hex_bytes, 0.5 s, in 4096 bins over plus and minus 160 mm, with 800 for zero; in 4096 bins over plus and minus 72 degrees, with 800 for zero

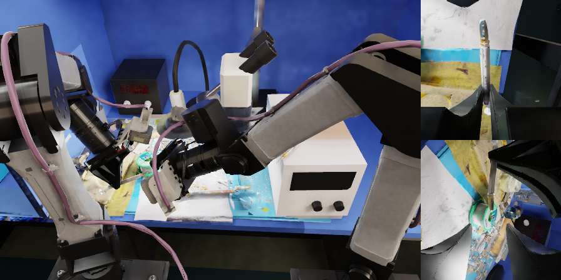R -133 457 464, -86 49 15, -42 -84 34, 41. L -228 485 454, 47 87 -13, 7 -19 -98, 8. Camera 557, -3 63 77, 100 4 0

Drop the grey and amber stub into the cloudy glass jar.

7FE80180180380780289F8047FA7FE7FE8017FAFFF
